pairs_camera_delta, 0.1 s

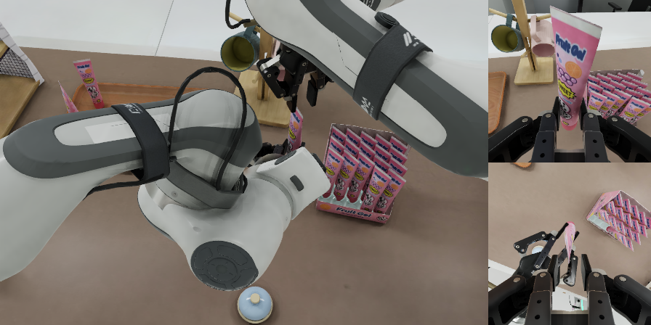R 85 -93 652, 2 58 82, 94 -29 18, 30. L 85 -24 756, 31 -39 87, 94 24 -23, 25. Camera 851, -1 -57 -82

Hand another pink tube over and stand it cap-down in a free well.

R: position x=-2 y=+4 z=+17 rotation rx=+0.1 ry=-0.9 rz=-3.1 grip=+1 | L: position x=+0 y=+0 z=+0 rotation rx=+0.1 ry=+0.0 rz=-0.1 grip=-24
